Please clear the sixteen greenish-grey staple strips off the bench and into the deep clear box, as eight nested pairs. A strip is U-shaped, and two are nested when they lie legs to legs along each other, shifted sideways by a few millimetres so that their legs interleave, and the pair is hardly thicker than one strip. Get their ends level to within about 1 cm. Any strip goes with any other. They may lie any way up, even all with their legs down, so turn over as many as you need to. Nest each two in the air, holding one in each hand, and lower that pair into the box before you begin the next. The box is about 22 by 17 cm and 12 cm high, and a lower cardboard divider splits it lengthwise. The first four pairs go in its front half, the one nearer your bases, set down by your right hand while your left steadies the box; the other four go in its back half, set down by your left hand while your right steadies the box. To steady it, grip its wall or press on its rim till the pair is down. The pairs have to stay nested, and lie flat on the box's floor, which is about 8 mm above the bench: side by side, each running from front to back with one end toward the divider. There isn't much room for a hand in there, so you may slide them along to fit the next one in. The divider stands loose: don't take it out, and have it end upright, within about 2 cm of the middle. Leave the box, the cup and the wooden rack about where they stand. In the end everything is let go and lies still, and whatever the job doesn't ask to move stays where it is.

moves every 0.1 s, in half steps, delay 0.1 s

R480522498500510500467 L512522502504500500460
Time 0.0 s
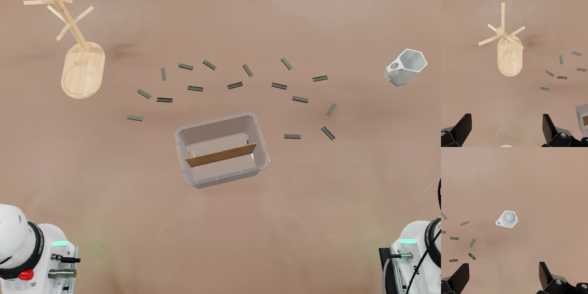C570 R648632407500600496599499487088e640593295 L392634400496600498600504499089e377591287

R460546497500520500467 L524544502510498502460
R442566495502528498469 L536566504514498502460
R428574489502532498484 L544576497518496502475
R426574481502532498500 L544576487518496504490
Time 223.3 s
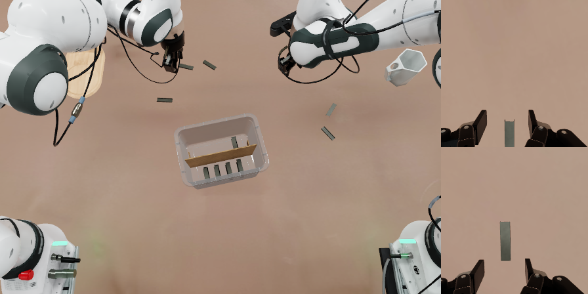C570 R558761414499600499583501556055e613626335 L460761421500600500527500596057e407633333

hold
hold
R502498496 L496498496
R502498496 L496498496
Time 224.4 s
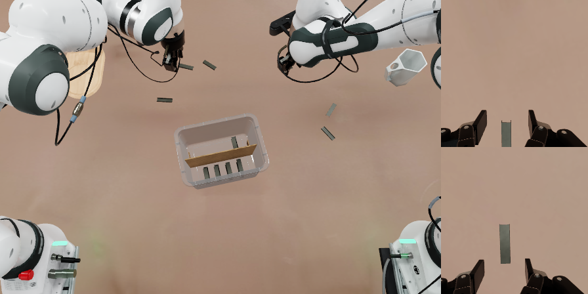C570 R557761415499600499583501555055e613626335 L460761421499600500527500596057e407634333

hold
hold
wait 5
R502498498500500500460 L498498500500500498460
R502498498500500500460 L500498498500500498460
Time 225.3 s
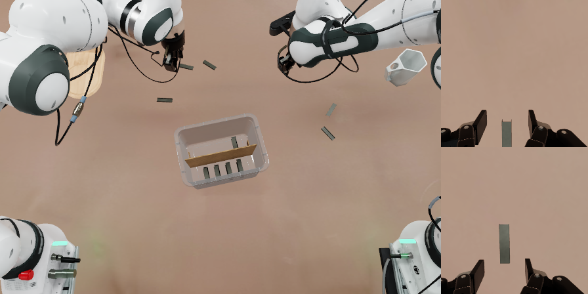C570 R558761415499600499583501556055e613626335 L460761421499600500527500596056e407634333

R502498498500500500460 L500498498500500498460
R500498498500500500461 L500498498500500498460
R500498498500500500476 L500498498500500498474
R500498498500500500486 L500500496500500498484
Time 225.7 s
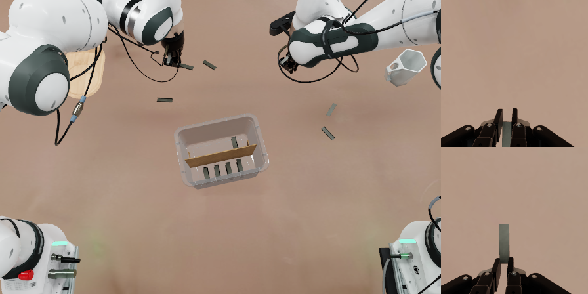C570 R558761415499600499583501556013e613626335 L460761422499600500527500596015e407633333

R500498498500500500486 L500502496500500498487
R500498498500500500486 L500500496500500498487
L500500498500500498487
hold
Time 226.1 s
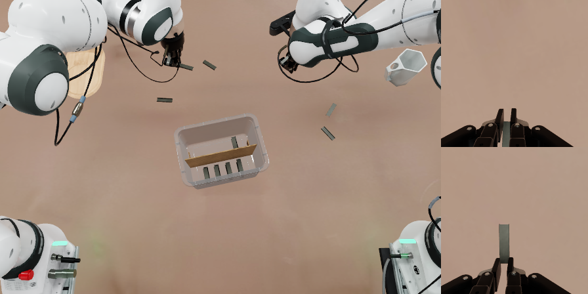C570 R558761415499600500583501555013e613626335 L460761421499600500527500596013e407633333

hold
hold
hold
R498462496502504502490 L502468500496508490490
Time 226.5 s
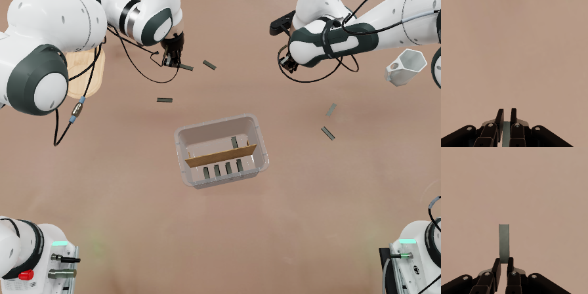C570 R558761415499600500583501555013e613625334 L460761421500600500527500596013e406632333

R494422494504508506490 L502434494494514482490
R482390486504512510490 L500412482490522472490
R470372472504516516490 L496404468488526464490
R457372453502518520490 L493408452489530460490
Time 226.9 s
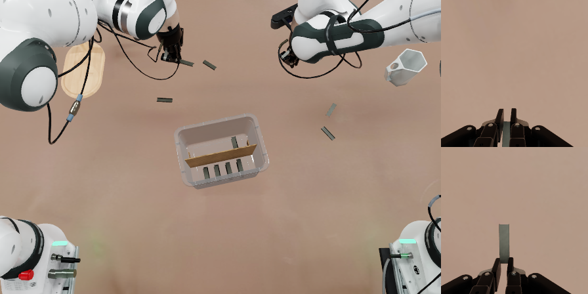C570 R557752416498600503585500553013e614621331 L461753421510599498534499594013e402629332

R449380443502520522490 L491418438489532460490
R447398441500518522490 L493432434491530462490
R447412445500518520490 L497442434492528464490
R455432457500516518490 L501452442494522470490
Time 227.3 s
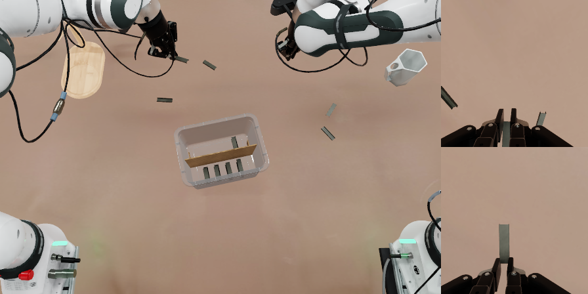C570 R550734409490599505589506545013e617610321 L460741415530595490548494588013e390620330

R451438461502516518490 L503454444496522470490
R445440461502516520490 L503452446498522468490
R445444463502514520490 L503454452498520470490
R439442459502514520490 L499452450498518468490
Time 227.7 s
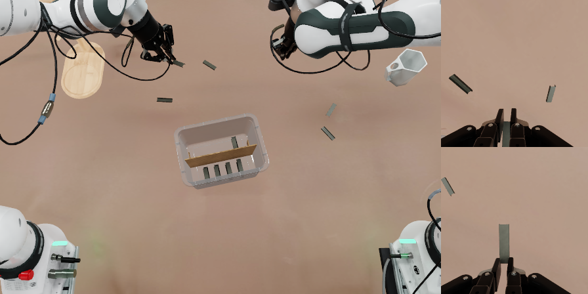C570 R544724402485599506591511539013e618604314 L460735407544589484556487582013e382615327

R435442455502514520490 L499448450498518468490
R437448459502514520490 L501450452498518470490
R431450453502514520490 L499446450500520468490
R429452451502516520490 L501440448500520466490
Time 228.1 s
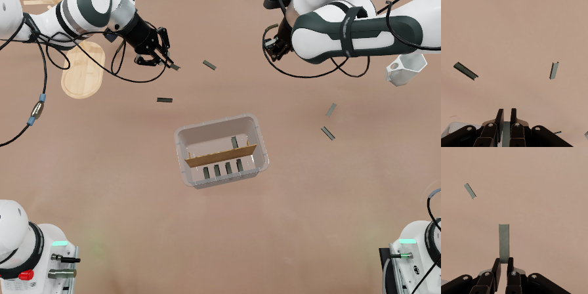C570 R536717396479597508593517533013e619601308 L459731400556581481560477577013e376612324

R433456455502514518490 L501442452500518468490
R429456453502514520490 L499442450502518466490
R425454451502514520490 L499440450502518464490
R431458457500514520490 L499442454502516466490
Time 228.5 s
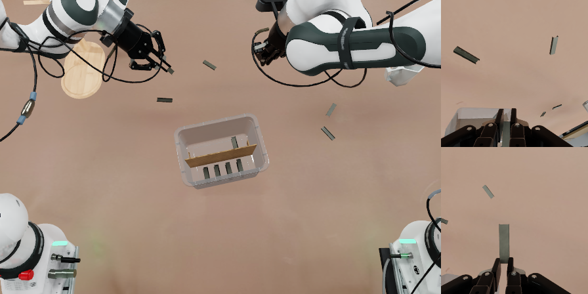C570 R527711388473596510593523528013e618598303 L459725393567571477562466571013e371609322

R429456453500514520490 L497440452504516466490
R427452453500516520490 L495438452506516464490
R431456457500514520490 L497438456506514466490
R427454453500514520490 L495438454506514464490
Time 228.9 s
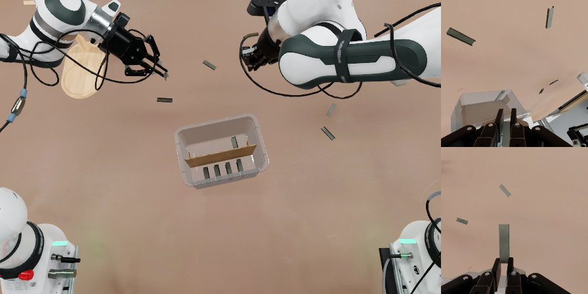C570 R518706381467594512593529522013e618597299 L458720386576559473560453565013e366607319

R427452451500514520490 L493436452507514462490
R431454457500514520490 L495438456506512464490
R429452455500514520490 L491438456508512464490
R427450453498516522490 L491436456509512462490
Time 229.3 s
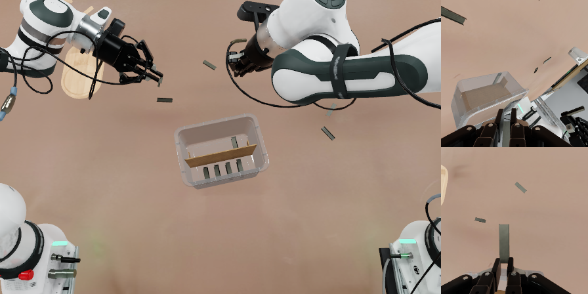C570 R508701373462591515592535517013e617595295 L456715379583546470554441560013e362606316

R433454457498514520490 L491438460508510464490
R429452453498514520490 L489438458511510462490e486488478
R427450453498514522490 L487436456511508460490e486488478
R431454457498514520490 L489440458510508464490
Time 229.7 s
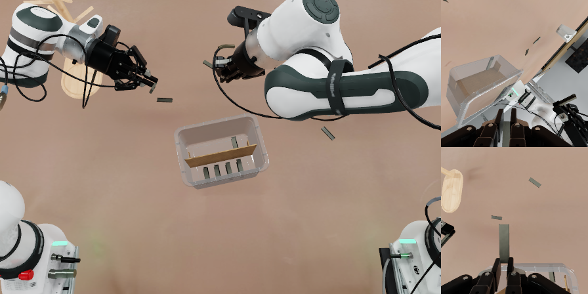C570 R499695366457588517590542511013e617595292 L454710372589532468545430555013e358605314

R431452455498514520490 L487440458510506464490
R429450455498514520490 L485438458513506462490
R435452461498512518490 L487438462512506464490
R431452459498512518490 L485438460513504462490
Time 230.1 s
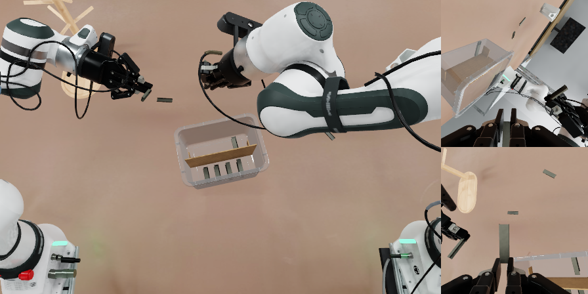C570 R490690358451585518587549504013e616594290 L452705364593517467533420550013e356605313

R427450459498512518490 L485436458513504460490
R429450463500510518490 L487438462511502462490
R423448461498510520490 L487438460511502460490
R419446461498512520490 L487436460511500458490
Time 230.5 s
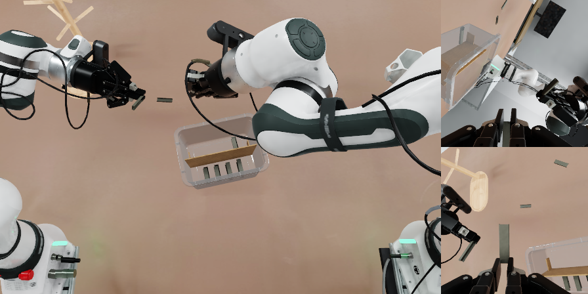C570 R482685349446582520583555499013e615594288 L449700357594504466519413545013e352605311

R424448467498512520490 L488438464511500458490
R420448467496512520490 L486436466511500456490
R416450467496510520490 L484434466511498454490
R418454473496510518490 L486436472511498456490
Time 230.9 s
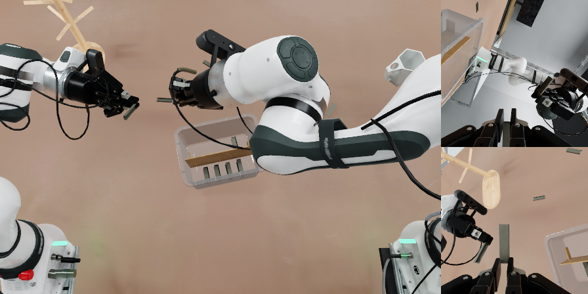C570 R474679341441578523579561494013e614594286 L447695349594490467505408540013e350605310

R414452471496510520490 L482432476509496452490
R408454469496510522490 L478426480509496450490
R410458473496508520490 L478426484509496452490
R404460471494508520490 L476422504509494452490
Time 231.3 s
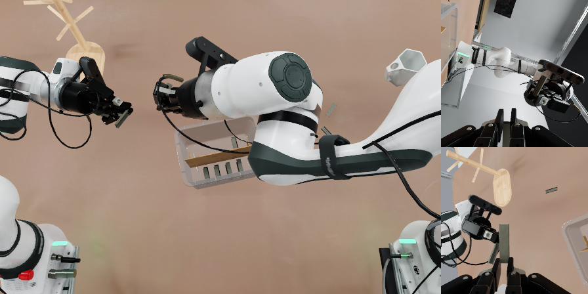C570 R466672334437574525574567489013e613594285 L444690343591476468487407535013e345607310

R400458469494508520490 L474420518509494452490
R402460473494508520490 L476422528509494454490
R398460473494506520490 L477422542509492452490
R398464475494506520490 L481424552509492454490
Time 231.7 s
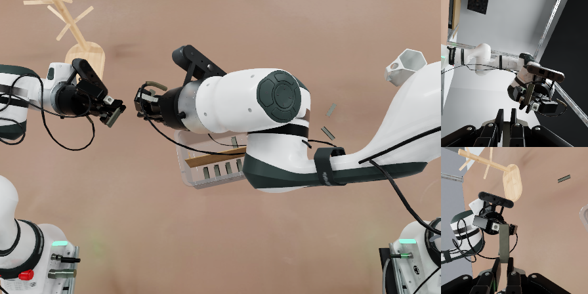C570 R458666327433569527568572484013e610595284 L442683341587461470470409530013e340610311

R402466481494506520490 L483428558509494454490
R414476489496504516490 L483438552507496462490
R420492505498502512490 L491440538504498468490e470544526
R426502517498502510490 L498442524504498472490
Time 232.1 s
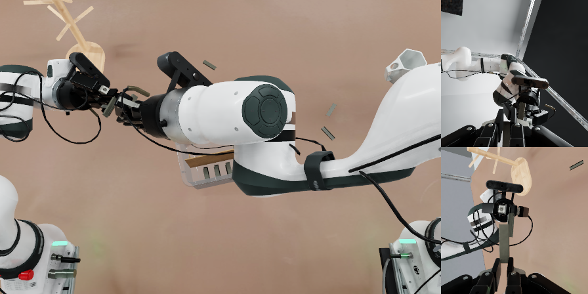C570 R450661322430566527563575480013e606597284 L441677346582450473456414525013e335615314

R428508523498500510490 L502442512504500476490
R432510523498500508490 L504446506504500480490
R434508519500500508490 L504450504504500482490
R438508517500500508490 L502454502504500482490
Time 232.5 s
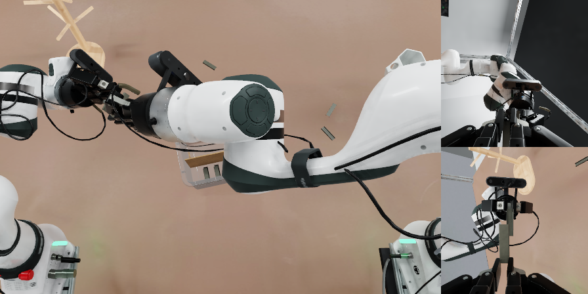C570 R446662324429565528561576479013e602599286 L442672347579444474449417523013e334617315

R440506515500500508490 L500456502504500484490
R442506515500500508490 L500456502502502484490
R446504515500498508490 L498456504502502484490
R450504513500498508490 L496460504502502486490
